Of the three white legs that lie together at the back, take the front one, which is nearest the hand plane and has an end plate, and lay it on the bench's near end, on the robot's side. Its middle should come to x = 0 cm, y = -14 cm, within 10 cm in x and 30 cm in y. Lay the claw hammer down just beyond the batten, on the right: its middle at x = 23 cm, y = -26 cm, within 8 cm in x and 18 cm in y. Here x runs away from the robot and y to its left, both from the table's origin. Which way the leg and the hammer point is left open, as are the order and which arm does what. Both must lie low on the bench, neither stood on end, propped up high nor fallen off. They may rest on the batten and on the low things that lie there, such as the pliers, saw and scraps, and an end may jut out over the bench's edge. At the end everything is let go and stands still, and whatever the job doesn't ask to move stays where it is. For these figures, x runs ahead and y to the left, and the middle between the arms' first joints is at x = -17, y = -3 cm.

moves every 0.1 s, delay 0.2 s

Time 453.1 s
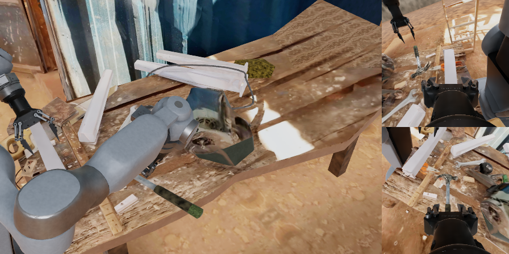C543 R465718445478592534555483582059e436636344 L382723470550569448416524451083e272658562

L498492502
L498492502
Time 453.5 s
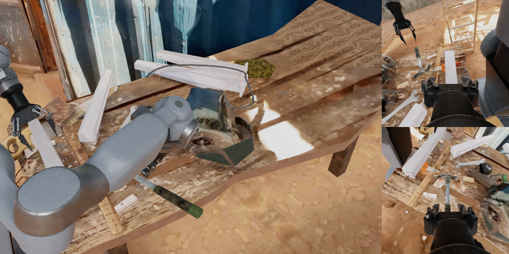C543 R465718445478591534555483582059e436635344 L382720471550569448416525451083e270656562

L499493502
L499495501
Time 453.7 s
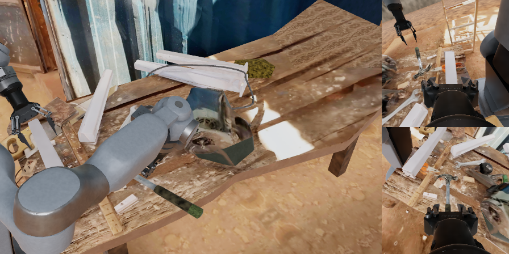C543 R465718445478592534555483582059e436635344 L382719471551569448416525451083e270655562

L500497501
hold
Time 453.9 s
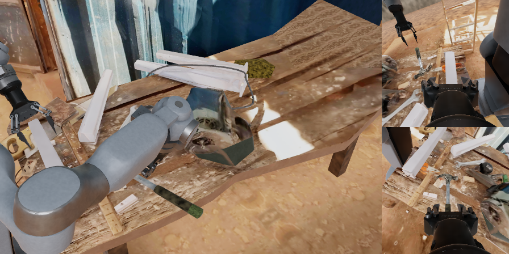C543 R465718445478592534555483582059e436635344 L382718472551569448416525451083e270654562

hold
hold
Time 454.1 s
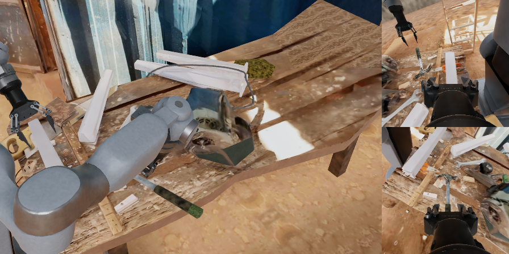C543 R465718445478592534555483582059e436635344 L382718472551569448416525451083e270654562

hold
hold
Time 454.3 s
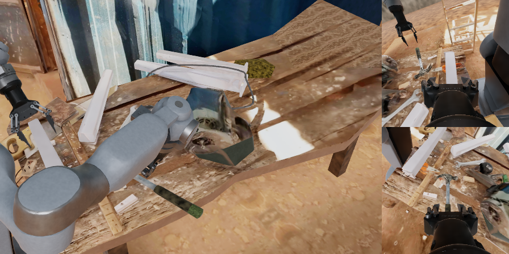C543 R465718445478592534555483582059e436635344 L382718472551569448416525451083e270654562

hold
hold
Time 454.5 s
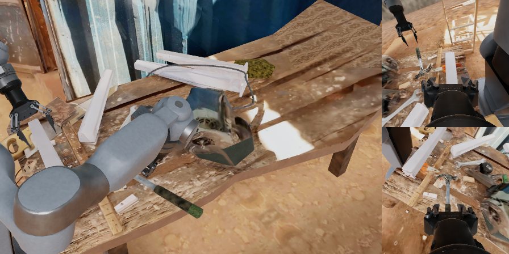C543 R465718445478592534555483582059e436635344 L382717472551569448416525451083e270654562

hold
hold
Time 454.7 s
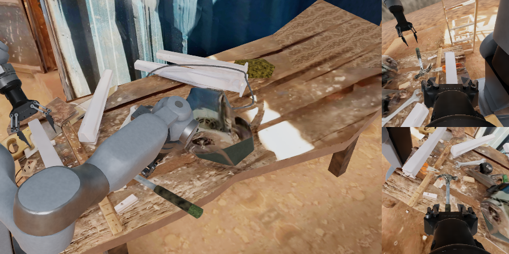C543 R465718445478592534555483582059e436635344 L382717472551569448416525451083e270654563

hold
hold
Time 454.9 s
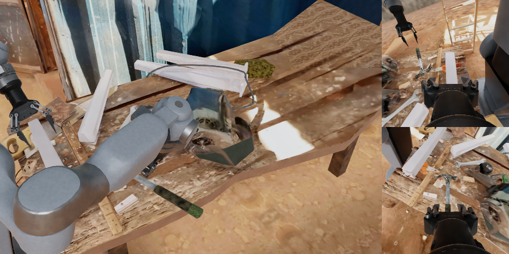C543 R465718445478592534555483582059e436635344 L382717472551569448416525451083e270654563

hold
hold
